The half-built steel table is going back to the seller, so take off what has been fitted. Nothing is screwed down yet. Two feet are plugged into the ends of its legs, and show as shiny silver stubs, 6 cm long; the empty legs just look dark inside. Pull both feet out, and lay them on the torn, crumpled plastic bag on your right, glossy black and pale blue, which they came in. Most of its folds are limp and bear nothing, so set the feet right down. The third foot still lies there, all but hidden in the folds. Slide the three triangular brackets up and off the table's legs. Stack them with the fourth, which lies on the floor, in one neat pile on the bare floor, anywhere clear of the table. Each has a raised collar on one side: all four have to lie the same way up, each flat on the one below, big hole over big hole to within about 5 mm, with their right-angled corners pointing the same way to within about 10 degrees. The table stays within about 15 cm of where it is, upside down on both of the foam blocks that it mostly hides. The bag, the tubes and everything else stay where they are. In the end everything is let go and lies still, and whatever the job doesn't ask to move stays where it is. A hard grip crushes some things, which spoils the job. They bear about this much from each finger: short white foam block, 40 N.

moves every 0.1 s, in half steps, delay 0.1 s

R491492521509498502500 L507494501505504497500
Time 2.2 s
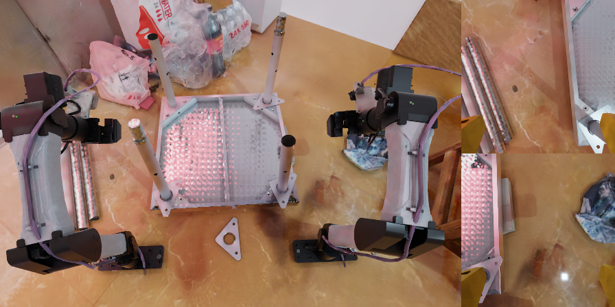C559 R586646357500587549600497505094 L410649353499586552600500502094

R480484543515496504500 L513488503512508492500
R468474567523492506500 L519472505520512488500
R461468582529490509500 L523456506528514485500
R457458589536490509500 L524444509532516483500
R466458573532494508500 L521452509527514486500
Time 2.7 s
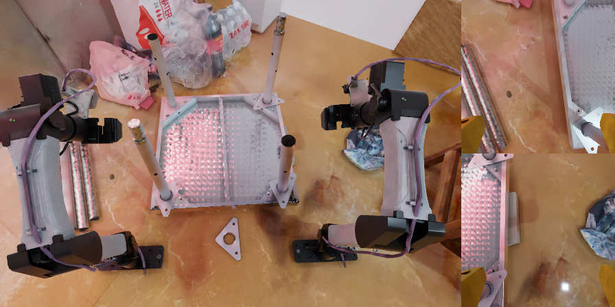C559 R583645365496583556600498509094 L412647353505582557600495498094

R464454574534494510466 L522444511527516486465
R461454579534492510466 L524432512530516486465
R455450590536490509481 L524418512537516484481
R463454573532492508500 L521432509530514486500
R463448573535492508500 L523430506529516487500
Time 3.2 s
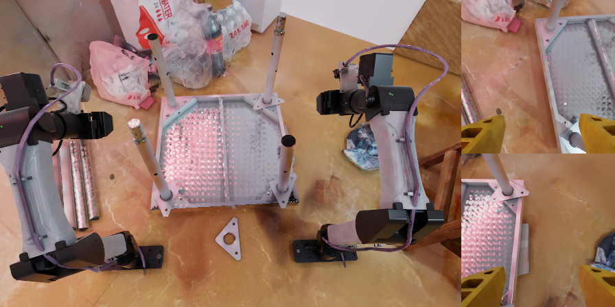C559 R576641378491573568599499514061 L415639354516572567599486491060

R459442575538492508500 L524420502531520487500
R450438586541490510500 L528410500534522487500
R459448572534492510500 L524432499527518489500
R461446572535494508500 L529438496525520489500
R457438574538494508500 L530438491525522489500
